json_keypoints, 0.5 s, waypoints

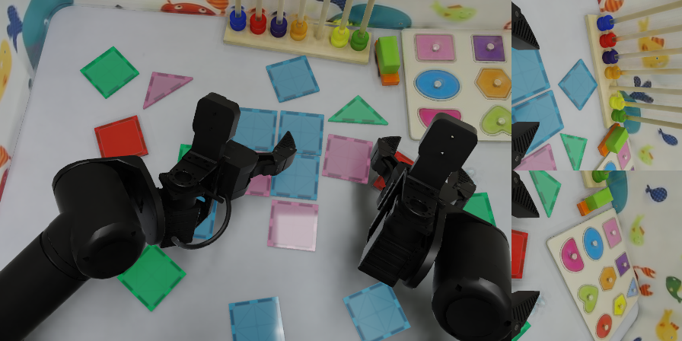R 453 -183 75, 68 -30 -67, -40 -92 1, 88. L 492 67 48, 73 -29 -62, -35 -93 1, 87. Camera 159 41 752, 34 4 -94, 10 -99 0
{"right": {"points": [371.7, -146.7, 154.8, 475.0, -133.7, 74.4, 431.8, -232.3, 75.0]}, "left": {"points": [404.1, 101.4, 121.9, 473.0, 17.1, 48.5, 511.0, 117.2, 47.2]}}

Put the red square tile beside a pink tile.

{"right": {"points": [367.8, -130.0, 118.6, 472.4, -129.7, 38.9, 416.9, -222.0, 38.6]}, "left": {"points": [409.7, 113.4, 133.3, 466.0, 21.6, 57.7, 517.5, 116.6, 57.9]}}
